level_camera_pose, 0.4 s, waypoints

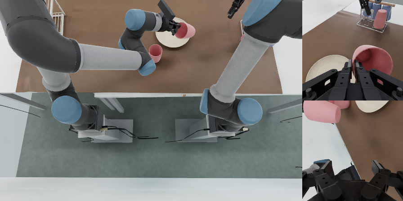R 402 736 652, -45 62 -64, 42 78 46, 78. L 127 736 593, 69 60 39, 49 0 -87, 6. Camera 973, 0 97 26, 100 0 0
R601684413455562436542578546078 L532684398569560539549500413006

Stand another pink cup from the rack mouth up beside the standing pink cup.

R639692415502593463574524563078 L532701393521597512549500413000
